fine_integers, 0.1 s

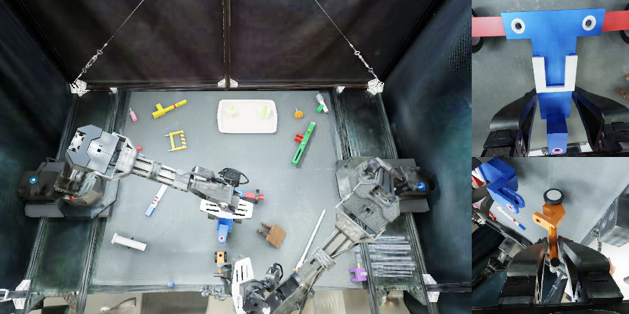R -261 22 85, 48 51 -71, -82 -2 -57, 11. L -104 8 32, 1 0 -100, -17 -99 0, 44. Camera -319 -5 974, 41 -2 -91, -2 -100 2
-26086,2241,8469,-18209,15044,-615,1080,-10399,762,3183,31267,-2663,137,4381

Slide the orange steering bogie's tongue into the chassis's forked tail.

-25674,2137,8699,-18343,14914,-679,0,-10401,769,3208,31263,-2652,128,0
